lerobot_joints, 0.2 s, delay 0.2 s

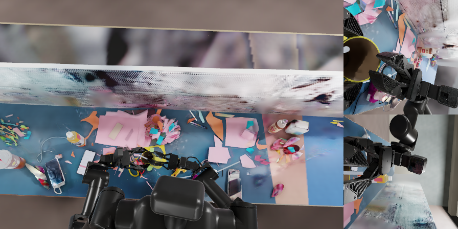R joints -2 -18 46 -82 -11 -26 40, 264 153 241, 11 99 3, 99 -11 3, 20. L joints 26 26 8 -103 7 -2 -73, 265 168 190, 21 -90 -38, -95 -28 14, 73. Camera 73 27 1489, 34 2 -94, 9 -100 1
{"right_j1.pos": -1.7, "right_j2.pos": -18.2, "right_j3.pos": 45.8, "right_j4.pos": -81.8, "right_j5.pos": -11.1, "right_j6.pos": -26.3, "right_j7.pos": 40.3, "right_grip.pos": 19, "left_j1.pos": 26.0, "left_j2.pos": 25.8, "left_j3.pos": 7.6, "left_j4.pos": -102.6, "left_j5.pos": 7.2, "left_j6.pos": -2.5, "left_j7.pos": -73.4, "left_grip.pos": 69}

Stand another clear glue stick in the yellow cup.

{"right_j1.pos": 4.5, "right_j2.pos": -27.6, "right_j3.pos": 42.1, "right_j4.pos": -90.2, "right_j5.pos": -16.5, "right_j6.pos": -26.1, "right_j7.pos": 39.2, "right_grip.pos": 20, "left_j1.pos": 26.0, "left_j2.pos": 25.8, "left_j3.pos": 7.6, "left_j4.pos": -102.6, "left_j5.pos": 7.2, "left_j6.pos": -2.5, "left_j7.pos": -73.4, "left_grip.pos": 67}
